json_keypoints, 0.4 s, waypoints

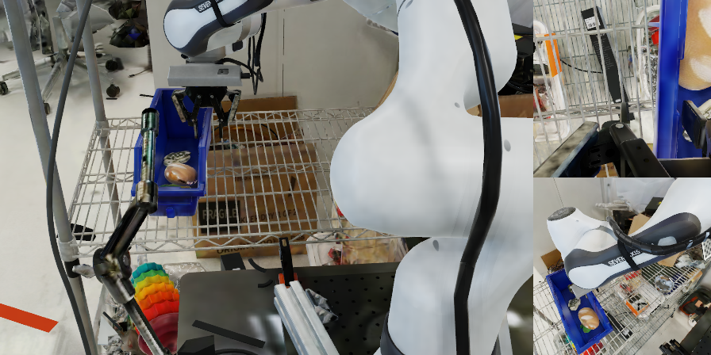R 676 288 113, -2 0 -100, 4 100 0, 47. Camera -456 200 713, 85 -3 -53, -3 -100 0
{"arm": {"points": [678.9, 288.5, 233.0, 675.2, 254.3, 113.2, 677.7, 321.7, 112.9]}}

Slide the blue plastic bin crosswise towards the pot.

{"arm": {"points": [680.2, 293.9, 229.8, 679.5, 283.6, 109.8, 680.3, 303.6, 109.8]}}
